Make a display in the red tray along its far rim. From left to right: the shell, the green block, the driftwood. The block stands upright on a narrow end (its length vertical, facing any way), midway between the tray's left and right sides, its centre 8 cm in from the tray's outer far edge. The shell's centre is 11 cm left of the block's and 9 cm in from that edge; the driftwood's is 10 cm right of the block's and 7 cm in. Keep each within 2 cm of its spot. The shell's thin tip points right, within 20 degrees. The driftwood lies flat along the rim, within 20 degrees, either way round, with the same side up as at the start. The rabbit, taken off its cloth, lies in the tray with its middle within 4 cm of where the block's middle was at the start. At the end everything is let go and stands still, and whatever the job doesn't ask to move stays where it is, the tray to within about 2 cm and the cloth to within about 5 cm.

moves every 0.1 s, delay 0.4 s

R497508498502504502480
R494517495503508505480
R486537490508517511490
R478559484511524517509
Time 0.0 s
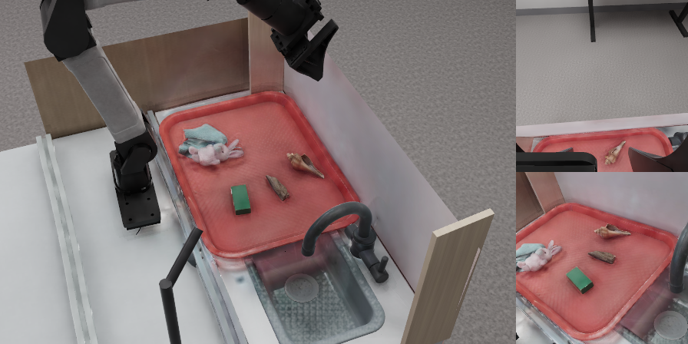C545 R527670483569569521529500404073

R472577479515531521500
R469582478519534521500
R470575480520533518500
R471566483520530515500
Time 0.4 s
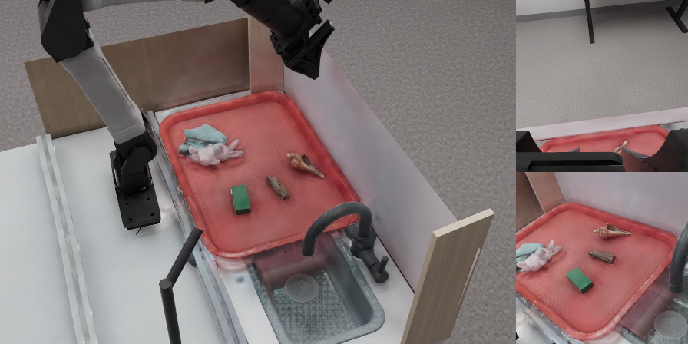C545 R526673483569570520522506403054

R476550490517523512500
R478539495514517510500
R484525499510510507500
R487517500506506506500
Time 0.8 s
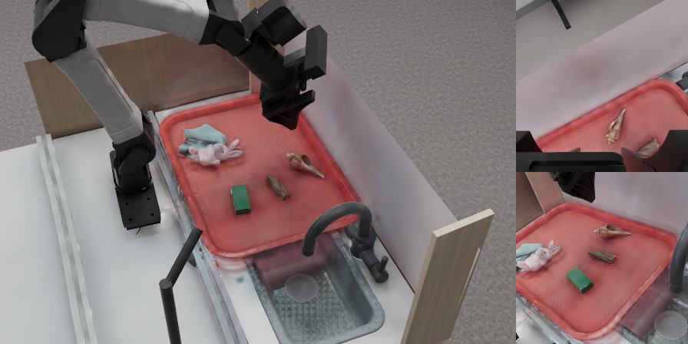C545 R518696475561578511489522403054

R489513500504503505500
R490513500503502504500
R490513500502502504500
R489513499501502504500
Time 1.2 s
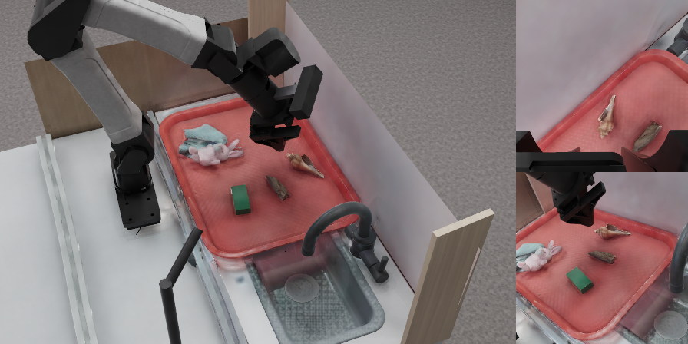C545 R514705473559580510472532410054

R490511499501501504500
R494506499
R497503500
R498502500
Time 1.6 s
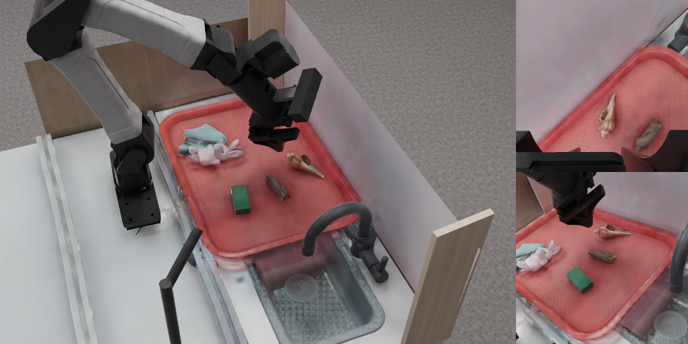C545 R514706473558581511470534411054

hold
hold
hold
hold
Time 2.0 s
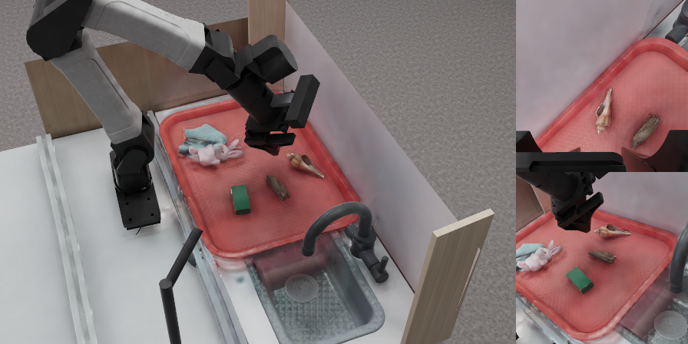C545 R512708473556582511469534411054

R507507499
R514515499
R519524499
R517531499499499503500
R514530500499499504500
R511526500499499503500
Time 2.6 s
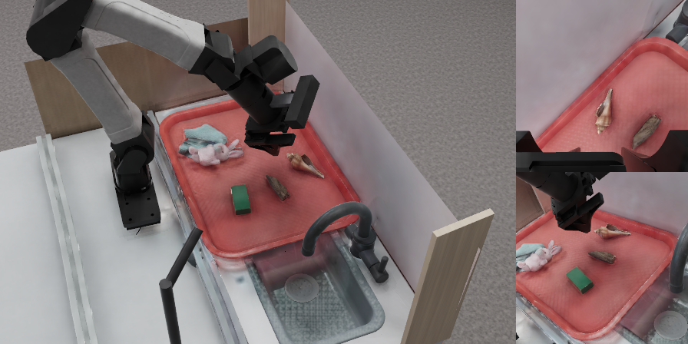C545 R513708473558581512469535412054

R509521501
R507517501
R503514500499499503500
R501510500499499503500
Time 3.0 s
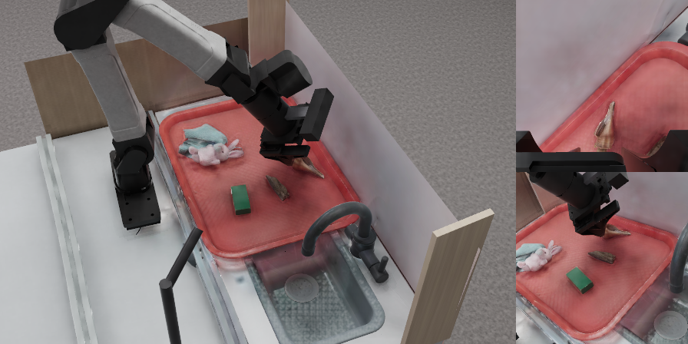C545 R520716473558581512468535412054

R501507500
R502505500
R502505500
R502505500
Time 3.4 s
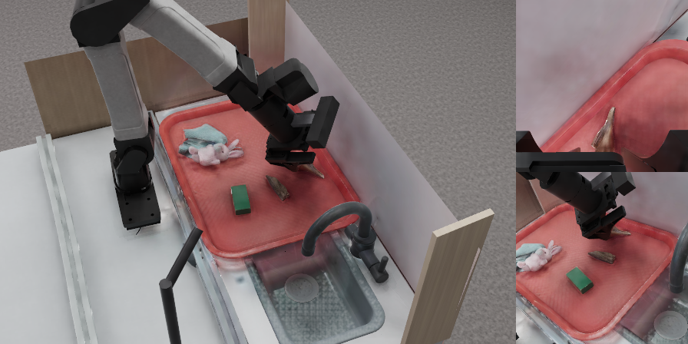C545 R522719473557581512468535412054

R502503500
R504499500
R504498500
R504497501
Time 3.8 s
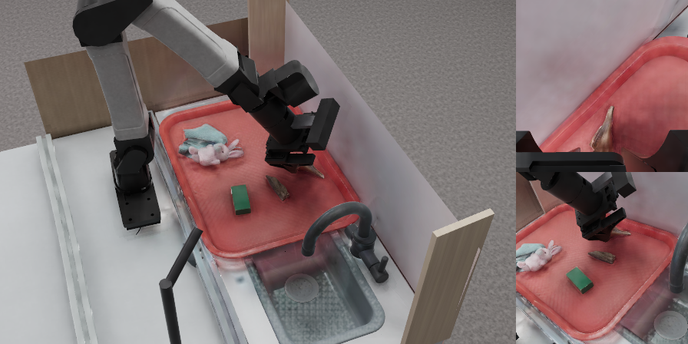C545 R521721473555582512468534412054

R504497501
R504497501
R504497500
R503497500
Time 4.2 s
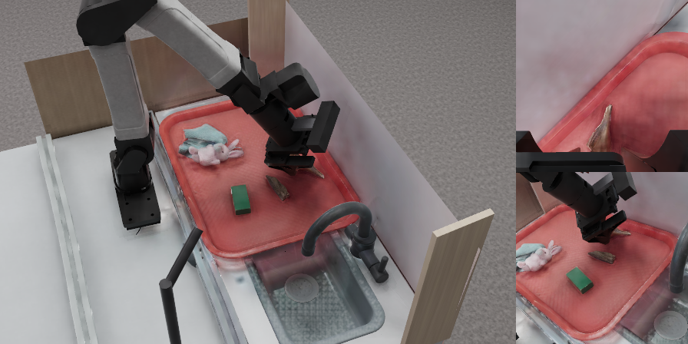C545 R521722473554583511468533411054

R502498500
hold
hold
hold
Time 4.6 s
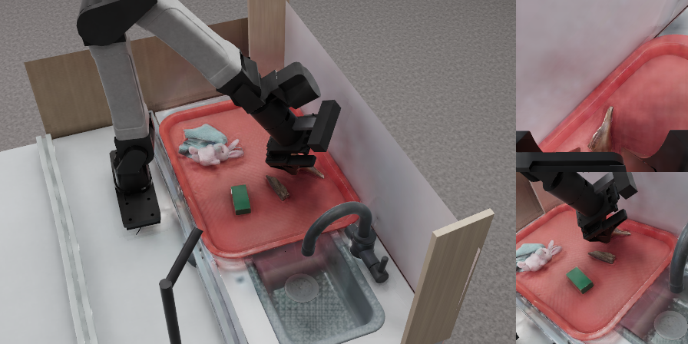C545 R522721473555583511468534411054

R500500500500500500460
R500500500500500500460
R500500500500500500461
R500500500500500500474
R500500500500500500474
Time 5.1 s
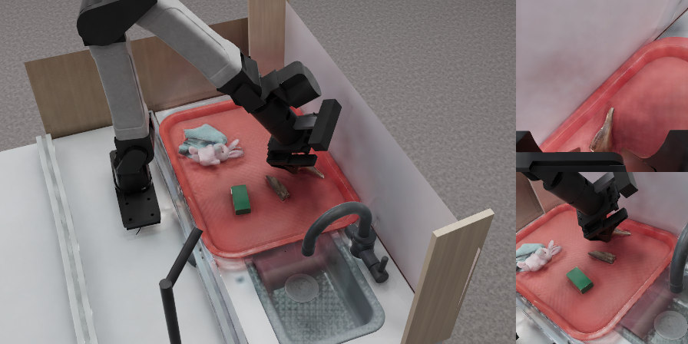C545 R522721473555582512468534411046

R500500500500500500474
R500490500
R500480500
R499475503500501499490
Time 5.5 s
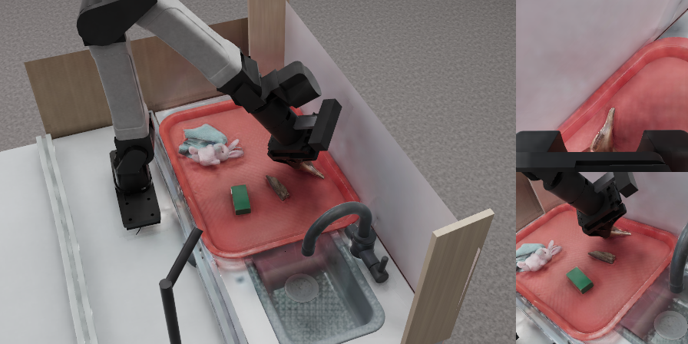C545 R522721473555582512468534411027

R500471506501502496490
R500477505501503496490
R500486504501503497490
R499492502
R499494501
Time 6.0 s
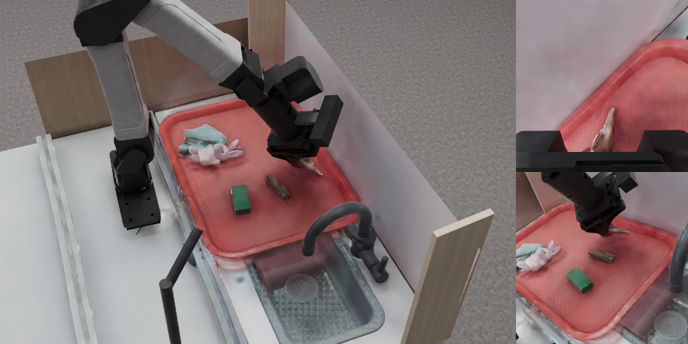C545 R521717473553584511467533411027

R499494501
R499494501
R499495501
R499497501
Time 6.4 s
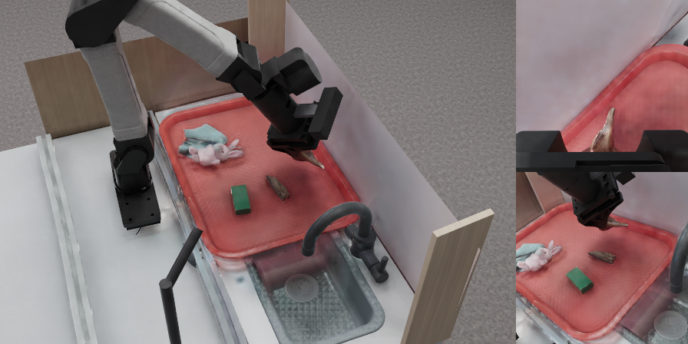C545 R522714474555583512467535412027

hold
hold
hold
hold
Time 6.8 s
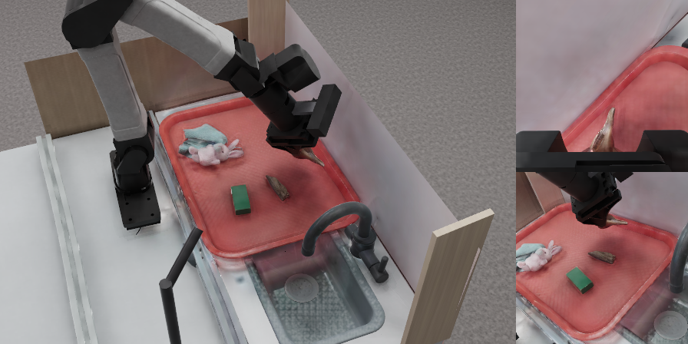C545 R522713474556582511466535413027

R495501506501503500490
R491500513501506499490
R483502525503513499490
R474507532505519500490
R470511536506525500490
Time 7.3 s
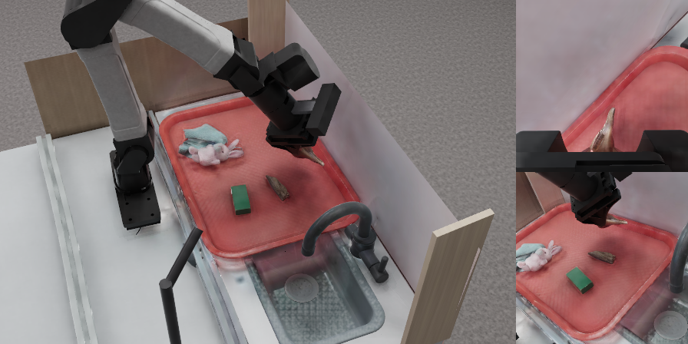C545 R522713474557582511466535413027

R471511534506529499490
R473511531506532498490
R477511527506533497490
R482512522505532496490
